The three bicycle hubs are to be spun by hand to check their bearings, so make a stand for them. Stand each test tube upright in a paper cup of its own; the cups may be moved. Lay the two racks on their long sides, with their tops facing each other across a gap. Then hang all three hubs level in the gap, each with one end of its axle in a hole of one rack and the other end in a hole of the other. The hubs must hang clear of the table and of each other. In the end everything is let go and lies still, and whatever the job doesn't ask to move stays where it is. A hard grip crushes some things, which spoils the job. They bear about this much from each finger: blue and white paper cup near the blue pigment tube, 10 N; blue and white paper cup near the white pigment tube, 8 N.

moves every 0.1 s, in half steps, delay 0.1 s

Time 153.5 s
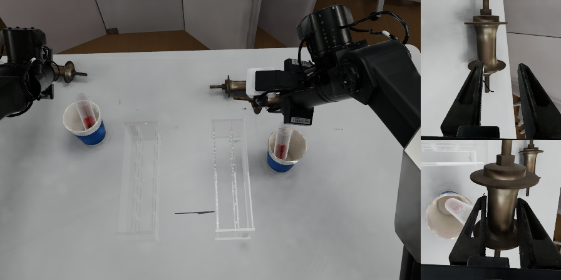C564 R521643336460586532504466594028 L403669378482567572512429569034

R401494393481490511490
R403502395481492511490
R408522400484492509490
R410536402484490507490
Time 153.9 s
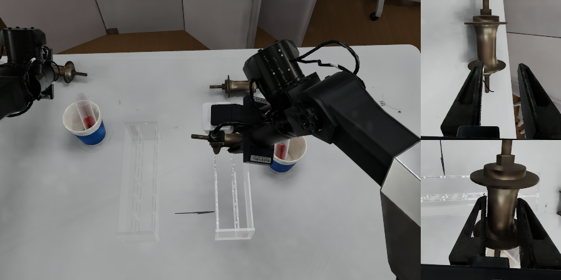C564 R502645316454587518502481598028 L403669378482567572512429569034

R414550404482490505490
R416558406482492503490
R428556419484494503490
R437550429486492501490
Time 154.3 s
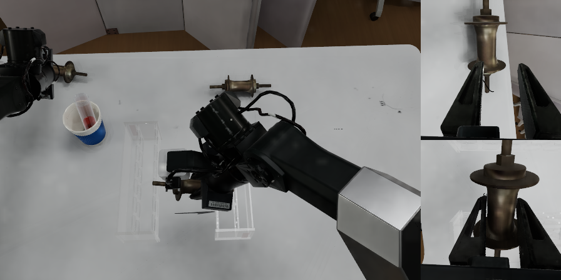C564 R486656299451587505500494600028 L403669378482567572512429569034

R456528452490494502490
R469514471494496504490
R485500487
R492494498
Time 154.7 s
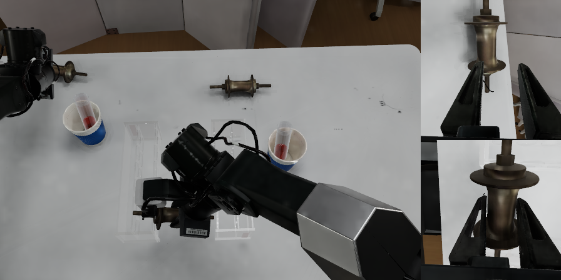C564 R479662290452588497497501600028 L403669378482567572512429569034

R496492500
R496490500
R496490500
R496490500
R496492500
R498492500
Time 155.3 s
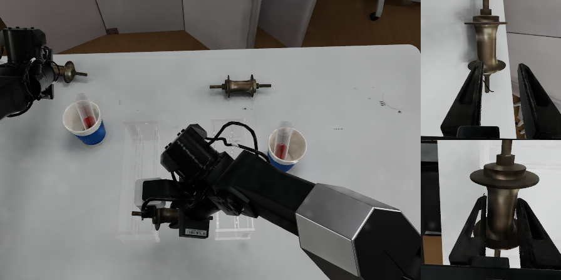C564 R479663290451587497497501600028 L403669378482567572512429569034

R498494500
hold
hold
hold
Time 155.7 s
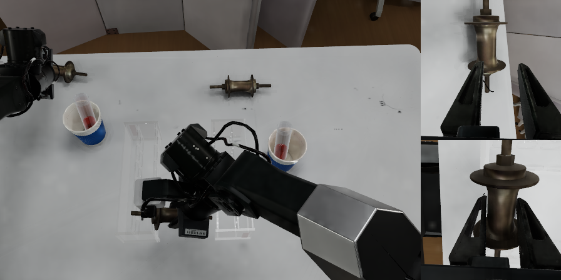C564 R478662290451587497497501600028 L403669378482567572512429569034

R504520502514506499490 L500506502500500500513
R508540504528512497490 L500514506500500500513
R514542495518506497490 L498518508500500500508
R517536489 L498520508
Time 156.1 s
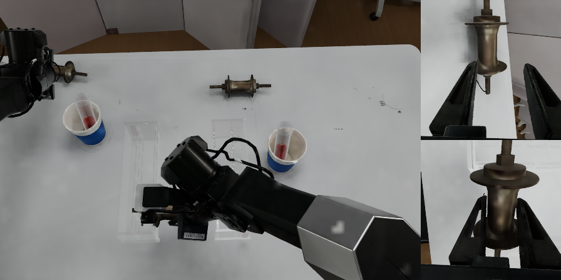C564 R479666291451587510501490599028 L403671378482567572512429570046

R522524499 L498516508
R532520503502500496490 L498516510
R542522506500502490490 L498516510
R542522506501502486490 L498516510
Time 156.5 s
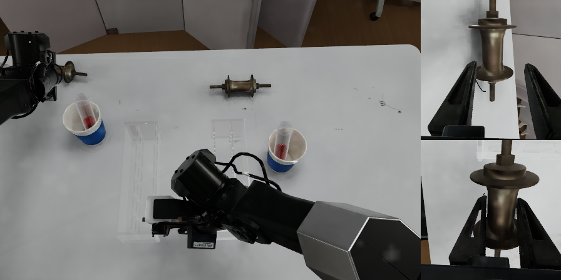C564 R483670289452587510500489599028 L402674380482567572512429570047

R530520505501502478490 L498516508
R516518503501502472490 L498516510500498500500
R502518504501500470490 L497516512
R498522500501498470490 L497516514
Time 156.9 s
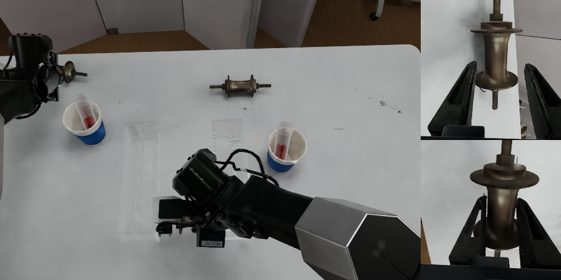C564 R488673290466593511501488599028 L402678381482567572512429570047

R492520500501498476490 L495516514
R486518499499498480490 L495514514
R484514499499500486490 L495512514
R484514501500500492490 L495510512
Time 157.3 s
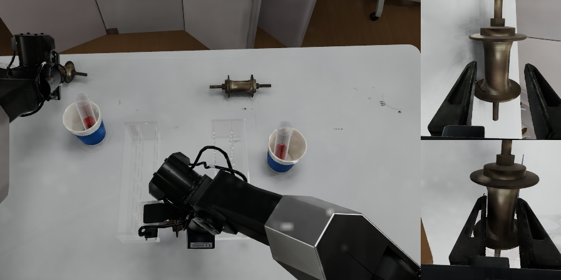C564 R486676290480597511497488599028 L401680384481567572512429570047

R488512501500500494490 L498508510
R494510500 L498506506
R498512500 L498508508
R504514500 L498510510
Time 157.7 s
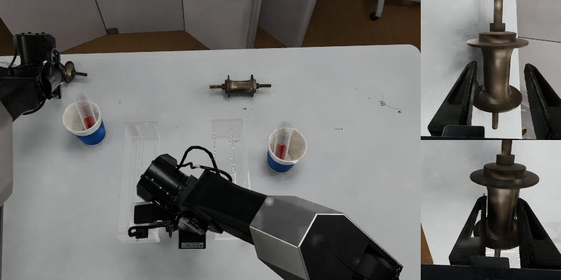C564 R483677290482598511497488599028 L401682386481567572511429570047

R504516502 L498510510
R506512500 L500506504
R506510500
R506508500
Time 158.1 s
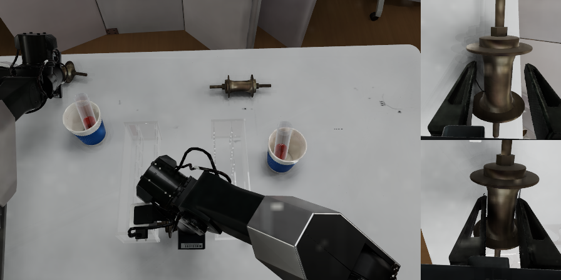C564 R483678290482598511497488599028 L400683387481567571511429570047

R506508500
R506508500
R504506500
R502504500
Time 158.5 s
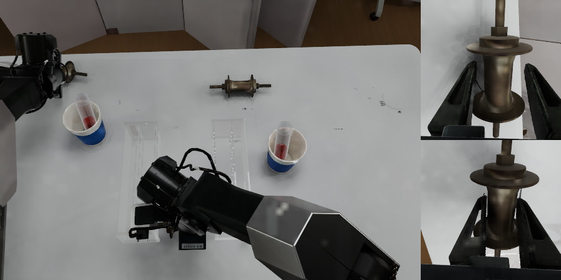C564 R484678290483598511497488599028 L400683387481567571511429570047

hold
hold
hold
R500500500500500500516 L500500500500500500460
R500500500500500500516 L500500500500500500460
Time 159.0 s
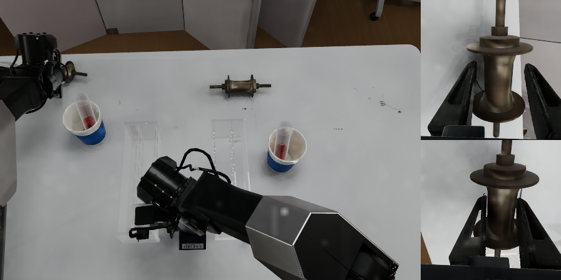C564 R484679290483598511497488599029 L400683387481567571511429570041

R500500500500500500514 L500500500500500500467
L500500502500500500473
L500500502500500500473
L500498502500500500473
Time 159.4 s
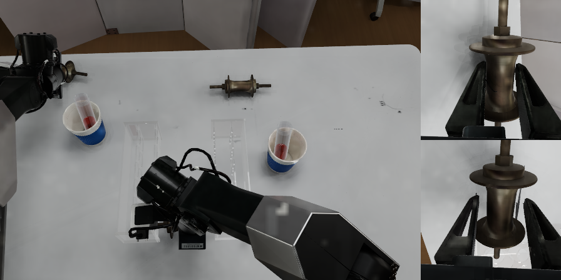C564 R483678290483598512497488599043 L400684387481568571511430570029

hold
R502494500 L500492498
R504486498 L500484496
R506466498 L507460488502504502490
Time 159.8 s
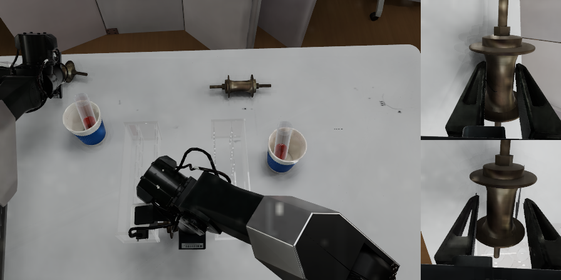C564 R484678290483598511497488599043 L400684387481568571511430571029

R508450500 L513438485504508504490
R511432521504498506500 L531402479510520510490
R516424541506498510500 L545374476515532517490
R525422575509500514500 L570358465519546523490
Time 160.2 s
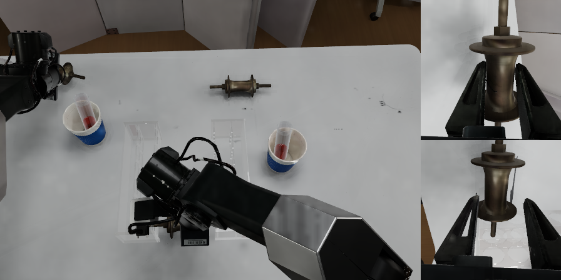C564 R485669292482598512496487599043 L403676382484569571522432570029

R528426597513500519500 L582358460521556527490
R537440618517500519500 L588366454521560531490
R542452626519500519500 L588372452523560533490
R546470630521500517500 L590392448523564533490
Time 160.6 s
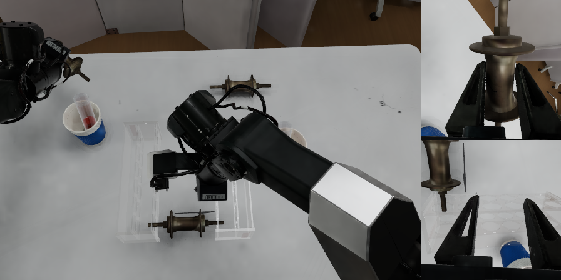C564 R491655310470593521495477597043 L418654373502560580561436547029

R550482634523500517500 L595408446523568533490
R556500635523500513500 L597438442520568535490
R562506635526500511500 L599458440520570535490
R564512629528502507500 L603474439520572535490
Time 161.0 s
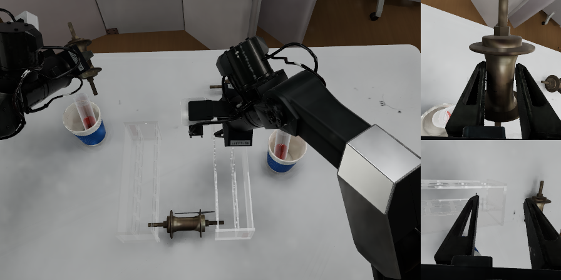C564 R500651336459584536496459591043 L436642362527555579588453502029

R568516625528502505500 L603478439520572537490
R561542607524500505500 L603484439520572537490
R558564595522502503500 L603490439520574537490
R545584566514502499500 L605508439520574537490
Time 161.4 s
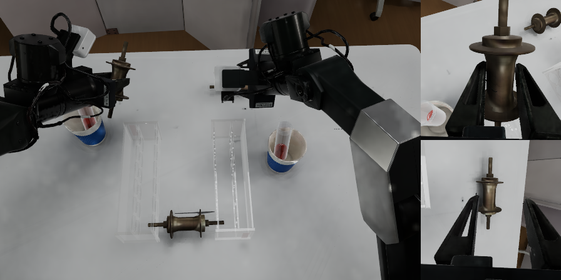C564 R511653359455572553498441580043 L455643350550558564585481451029

R534592544508500498500 L605524441518572535490
R521572523 L605548439516572537490
R515550513502500500500 L603560439516572537490
R508524506 L593552446515564533490
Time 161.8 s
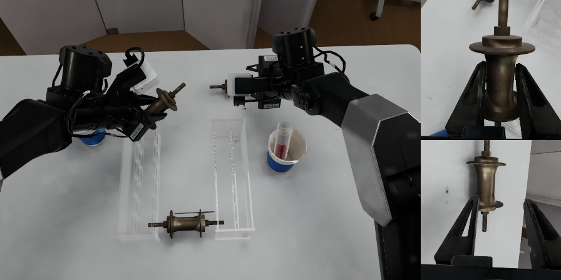C564 R516668368456569557498436577043 L474651337561568542550509414029

R504512500 L582542454511554527490
L559520471509536516490
L539506484508522510490
L520494495506512502490
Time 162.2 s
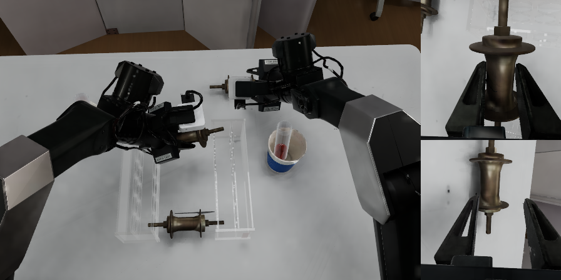C564 R517670368456569557499436576043 L487661328559577525516520403029

L510488502504504498490
L506486502
L506486502
L504486502
L504486502
L504488502
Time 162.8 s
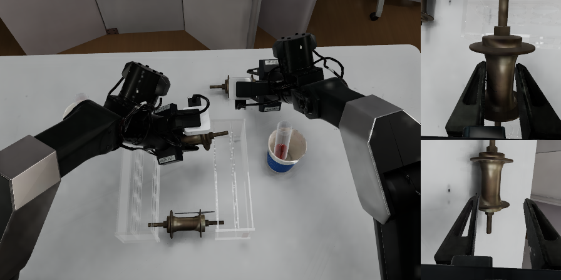C564 R517670368456569557498436577043 L488661328559577524512521403029

L504490500
L502494500
hold
hold
